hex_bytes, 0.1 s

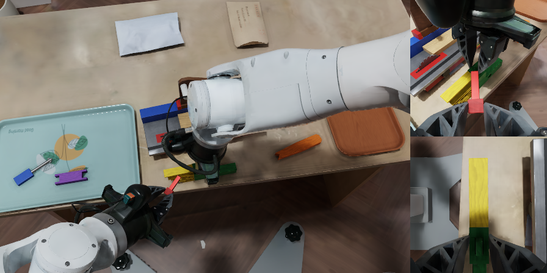R -8 751 296, -17 99 -3, -19 0 98, 17. L -78 691 208, 48 64 59, 78 -1 -62, 14. Camera 824, 0 90 43, 100 0 0

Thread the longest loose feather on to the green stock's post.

7F27FF8518037E37FDFFF800800800800800800FFF
